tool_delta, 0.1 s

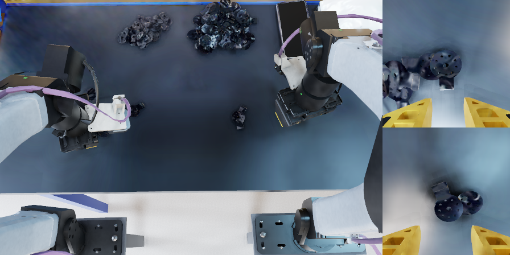R 207 664 255, 1 100 -3, 94 0 33, 42. L -236 668 223, -3 99 11, 21 12 -97, 23. Camera 701, -3 95 32, 100 3 0

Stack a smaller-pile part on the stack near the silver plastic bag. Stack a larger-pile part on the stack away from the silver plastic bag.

R510502509500502498501 L500500510502500498499
